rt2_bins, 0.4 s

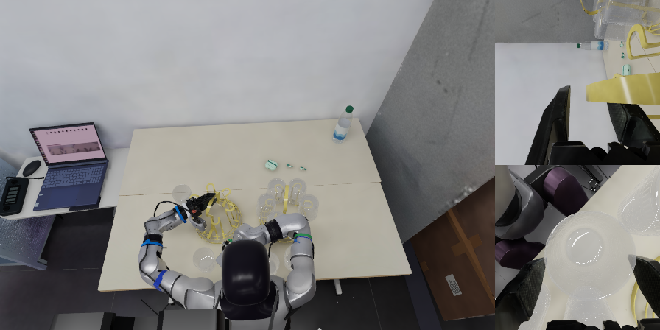R 141 57 85, -27 26 -93, 71 71 -1, 81. L 340 114 218, 44 -90 0, -1 0 -100, 32. Camera -129 -6 1128, 55 -1 -83, -6 -100 -3

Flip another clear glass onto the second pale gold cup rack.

0 123 133 110 128 128 127 0 112 161 130 128 128 128 154
